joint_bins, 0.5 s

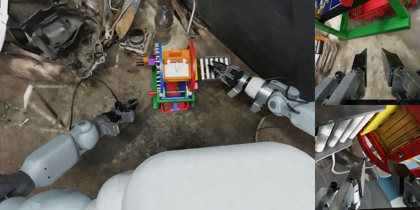R joints -43 26 -40 85 -95 -21 30, 454 -199 259, 65 72 -24, -56 67 49, 34. L joints 56 -38 32 -87 15 -7 0, 368 120 102, 51 -61 -60, -80 -8 -60, 20. Camera 104 48 1194, 22 -2 -98, -9 -100 0

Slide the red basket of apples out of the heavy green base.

128 128 128 128 128 128 128 88 129 119 123 118 99 140 173 46
